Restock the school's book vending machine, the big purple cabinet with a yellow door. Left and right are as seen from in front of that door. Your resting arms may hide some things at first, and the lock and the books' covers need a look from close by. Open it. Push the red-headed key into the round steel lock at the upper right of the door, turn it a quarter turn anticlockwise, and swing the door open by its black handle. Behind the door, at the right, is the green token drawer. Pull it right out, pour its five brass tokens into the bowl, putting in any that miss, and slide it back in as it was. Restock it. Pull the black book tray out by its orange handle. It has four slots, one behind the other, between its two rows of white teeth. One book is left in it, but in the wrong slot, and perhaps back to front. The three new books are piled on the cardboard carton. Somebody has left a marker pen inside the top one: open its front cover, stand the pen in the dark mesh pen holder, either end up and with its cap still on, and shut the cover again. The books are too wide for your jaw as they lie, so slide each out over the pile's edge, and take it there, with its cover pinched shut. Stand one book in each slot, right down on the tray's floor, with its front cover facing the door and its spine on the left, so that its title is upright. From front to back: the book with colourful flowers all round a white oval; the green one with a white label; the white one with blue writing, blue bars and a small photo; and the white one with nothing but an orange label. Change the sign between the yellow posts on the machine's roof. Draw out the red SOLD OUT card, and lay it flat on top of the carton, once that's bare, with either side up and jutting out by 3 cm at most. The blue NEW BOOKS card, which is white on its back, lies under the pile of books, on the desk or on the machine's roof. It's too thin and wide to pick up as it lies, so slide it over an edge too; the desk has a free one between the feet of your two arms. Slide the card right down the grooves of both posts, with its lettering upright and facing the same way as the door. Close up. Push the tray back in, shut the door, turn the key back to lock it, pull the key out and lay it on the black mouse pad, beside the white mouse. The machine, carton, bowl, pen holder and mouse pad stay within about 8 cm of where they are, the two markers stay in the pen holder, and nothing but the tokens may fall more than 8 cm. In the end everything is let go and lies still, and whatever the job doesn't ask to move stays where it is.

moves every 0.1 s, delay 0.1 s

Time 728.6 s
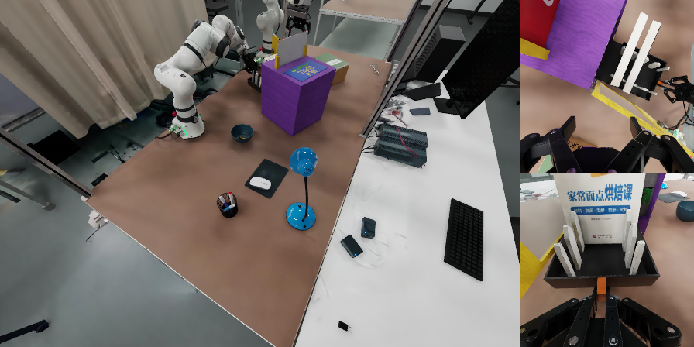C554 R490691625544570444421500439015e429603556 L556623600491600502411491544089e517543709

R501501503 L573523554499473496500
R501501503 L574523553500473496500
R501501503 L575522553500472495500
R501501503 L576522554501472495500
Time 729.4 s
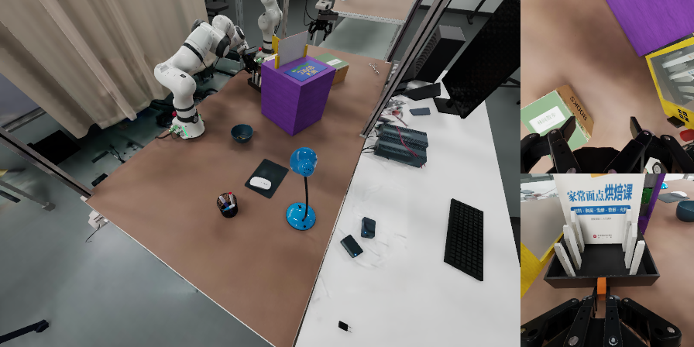C554 R490691625544570444421500439015e429603556 L599635631494600498401494488089e519543714

R501501503 L581521551503474496500
R501501503 L581520550503475496500
R501501503 L581517547503477497500
R501501503 L580515545503479497500
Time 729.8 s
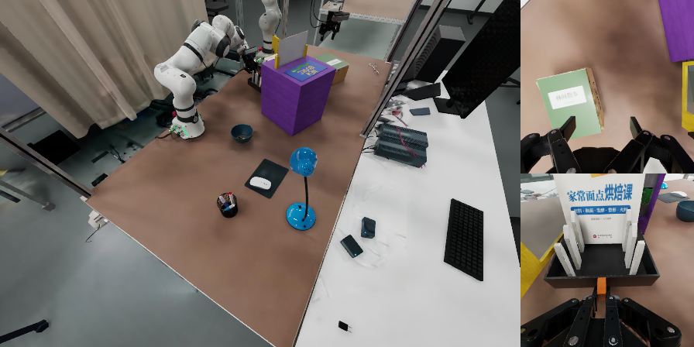C554 R490691625544570444421500439015e429603556 L620640646497600497408496461089e525543712

R501501503 L572513539503484498500
R501501503 L564511533503487498500
R501501503 L550509524503492498500
R501501503 L540506518503494498500
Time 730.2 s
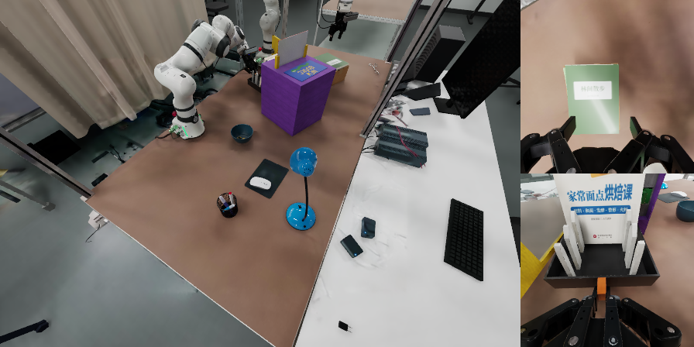C554 R490691625544570444421500439015e429603556 L638644657498600497417497445089e534545710

R501501503 L528504512503497498500
R501501503 L520502508503499498500
R501501503 L515501507503500498500
R501501503 L513500507503500498500
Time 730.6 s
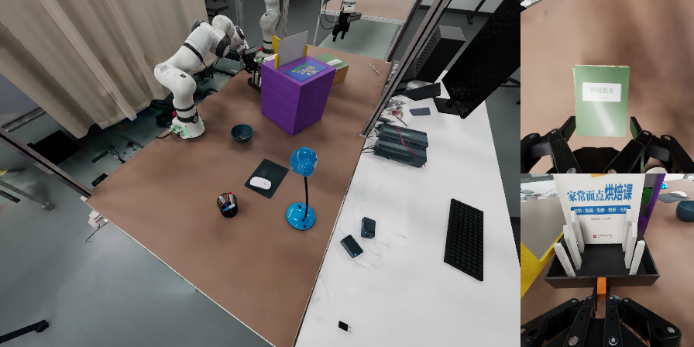C554 R490691625544570444421500439015e429603556 L643645659498600498419497442089e539546709

R501501503 L512500507503501498500
R501501503 L510501506
R501501503 L507502505
R501501503 L504502503
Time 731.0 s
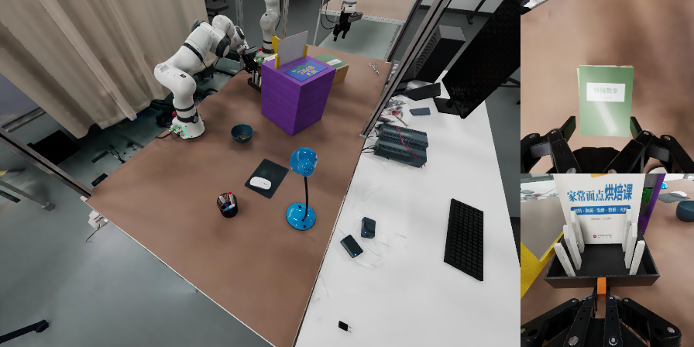C554 R490691625544570444421500439015e429603556 L645645660500600500419499442089e540546708

R501501503 L502501501
R501501503
R501501503
R501501503
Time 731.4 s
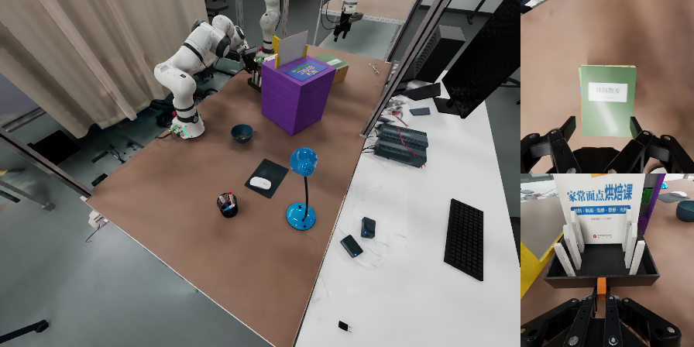C554 R490691625544570444421500439015e429603556 L647645661500600500419500442089e541547708

R501501503
R501501503 L504509492
R501501503 L509518484
R501501503 L518536469
R501501503 L525551455500502500500
R501501503 L531563444
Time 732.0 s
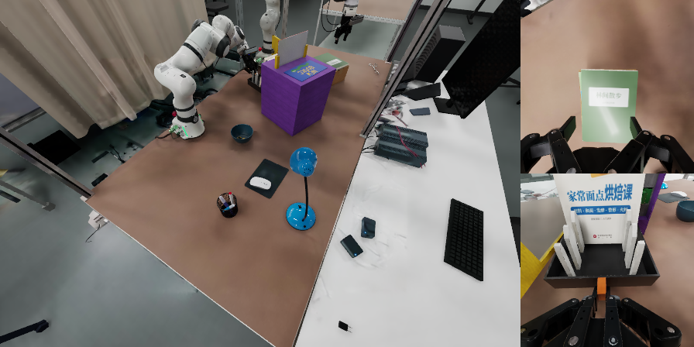C554 R490691625544570444421500439015e429603556 L649648659501600500418501442089e543547707

R501501503 L535569439
R501501503 L533566445500501501500
R501501503 L531561452
R501501503 L523549468
